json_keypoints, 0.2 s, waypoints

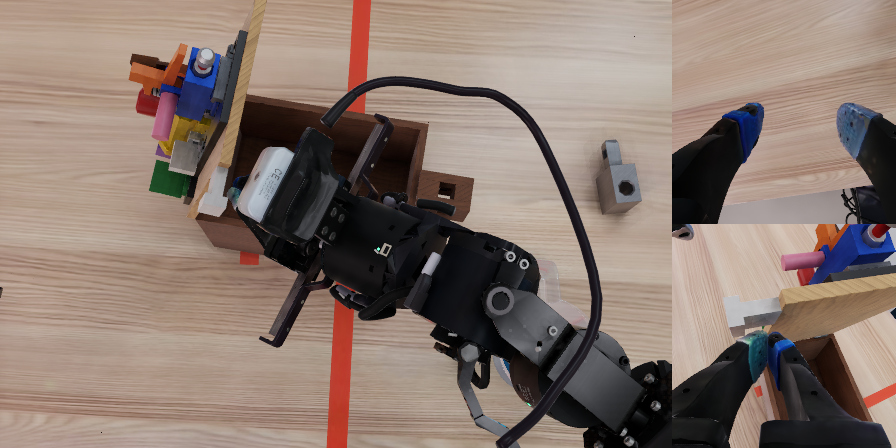R 285 80 268, 41 79 -45, 91 -41 11, 0. L 262 322 203, 49 -1 -87, -25 -96 -13, 48. Camera 128 1 819, 24 1 -97, 6 -100 0
{"right": {"points": [235.7, -15.4, 321.6, 275.9, 84.1, 266.9, 294.0, 75.9, 269.1]}, "left": {"points": [202.8, 323.1, 307.5, 253.1, 289.1, 198.6, 270.4, 354.6, 207.5]}}

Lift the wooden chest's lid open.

{"right": {"points": [233.0, 2.7, 331.4, 269.9, 105.9, 281.7, 288.3, 98.3, 283.6]}, "left": {"points": [203.0, 323.0, 307.6, 253.2, 288.6, 198.5, 270.7, 354.9, 207.6]}}
